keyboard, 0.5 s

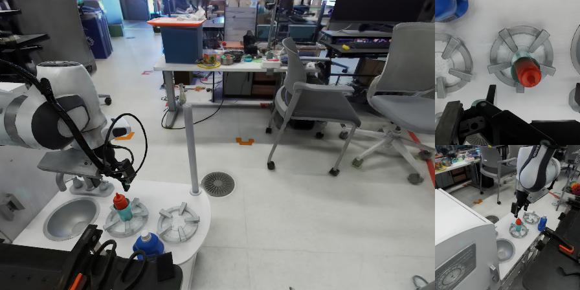R -294 461 411, 0 100 0, -99 0 16, 88. Camera 622, 1 60 80, 100 -1 0

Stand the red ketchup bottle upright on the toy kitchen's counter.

> a2 f52 w6
